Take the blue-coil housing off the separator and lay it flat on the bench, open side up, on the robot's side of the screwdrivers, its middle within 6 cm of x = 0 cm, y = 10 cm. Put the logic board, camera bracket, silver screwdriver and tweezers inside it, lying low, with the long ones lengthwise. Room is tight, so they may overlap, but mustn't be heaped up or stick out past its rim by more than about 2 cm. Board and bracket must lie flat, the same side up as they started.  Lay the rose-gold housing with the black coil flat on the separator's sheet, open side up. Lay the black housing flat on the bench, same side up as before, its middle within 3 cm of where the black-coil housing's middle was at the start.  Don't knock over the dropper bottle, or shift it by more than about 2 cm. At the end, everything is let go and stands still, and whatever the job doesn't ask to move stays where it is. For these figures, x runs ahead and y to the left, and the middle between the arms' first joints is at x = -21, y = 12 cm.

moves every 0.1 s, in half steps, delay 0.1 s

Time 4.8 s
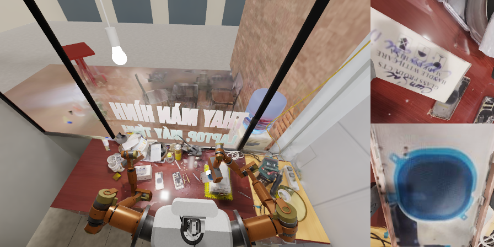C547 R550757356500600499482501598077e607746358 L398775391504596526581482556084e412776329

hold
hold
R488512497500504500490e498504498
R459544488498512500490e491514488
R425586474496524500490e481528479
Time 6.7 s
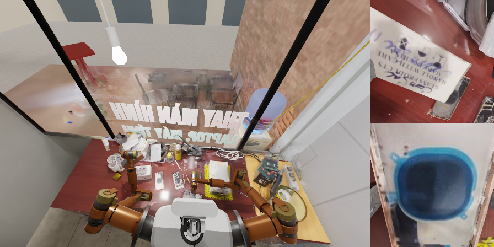C547 R515817335500600499530501595077e597762343 L398775391504596526581482556084e412776329

R500528498e500532462
R500528498e500536454
R500520496
R500512498
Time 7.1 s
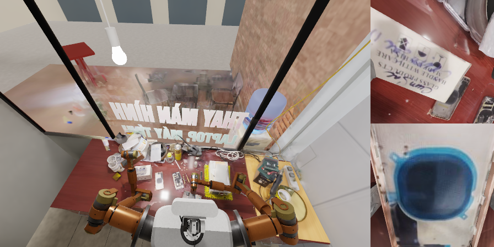C547 R515823335500600499531501595077e597766338 L398775391504596526581482556084e412776329

R500510500
R500506500500500500514e499514480
R500502500500500500508e497512482
hold
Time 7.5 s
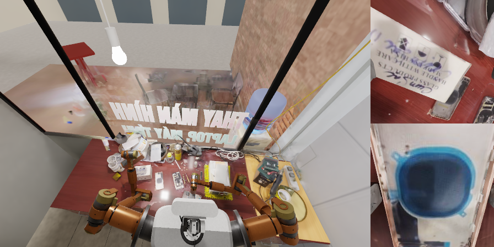C547 R514824336500600500531500595085e597767336 L398775391504596526581482556084e412776329

hold
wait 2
R505462518
R510426536502498502500
R515418559502496504460
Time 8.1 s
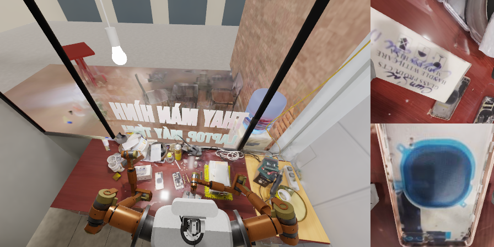C547 R515817338500600499530501595085e597765339 L398775391504596526581482556084e412776329

R522428573502494506460
R522430579502496506460
R524432579502496504469e518474531
R524432579502494504483e515476525
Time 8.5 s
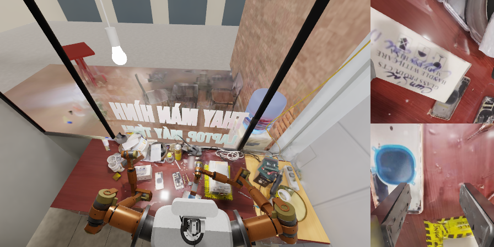C547 R520802354496600500526501597024e601758347 L398775391504596526581482556084e412776329

R522434577500496506494
R513460547
R505488516
hold
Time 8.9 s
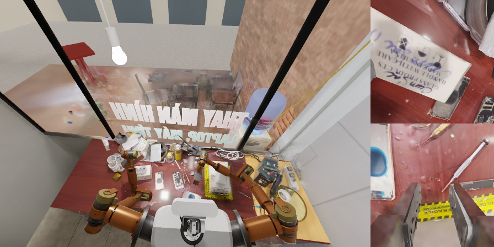C547 R523793365493600501525500597019e604754352 L398775391504596526581482556084e412776329

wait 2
R499510512e504500500
R500538546498496504500e516500501
R509570590498492508500e530502500
R526592621498492508500e540502500
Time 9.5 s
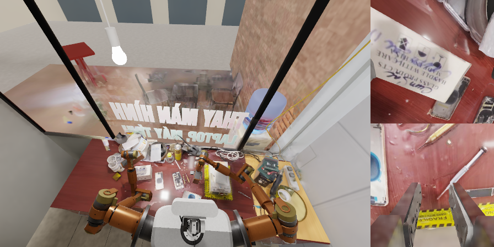C547 R522800374489599500520502598019e606754352 L398775391504596526581482556084e412776329

R545600628502494506500e540502500
R554588613506498504500e536500498
R544558574e524500499
R520524529e510500499
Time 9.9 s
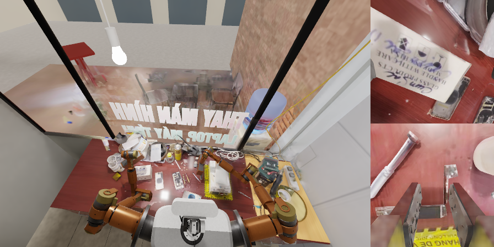C547 R533818397487599502518500598019e613754352 L398775391504596526581482556084e412776329

R504504506
hold
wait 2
R500506498500498500500
R498510496
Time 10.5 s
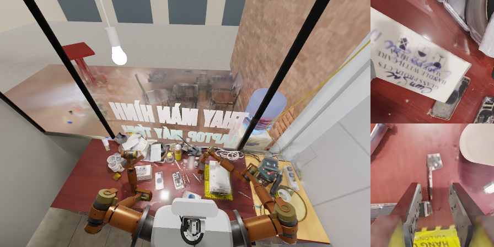C547 R533819397487599502517500599019e614754352 L398775391504596526581482556084e412776329

R498510496
R498508496
R500504498e493516484
R500506500e491516482
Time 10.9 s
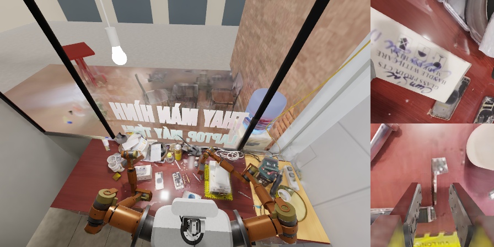C547 R532820397487599502516500599019e613755351 L398775391504596526581482556084e412776329

R498508498
R500508500
R500508500
R500506500
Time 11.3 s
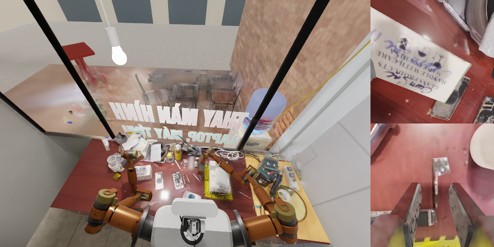C547 R532822396487599502517500599019e612757349 L398775391504596526581482556084e412776329

R500504500
R502504500e493512486
R500506500e493514484
R498506498
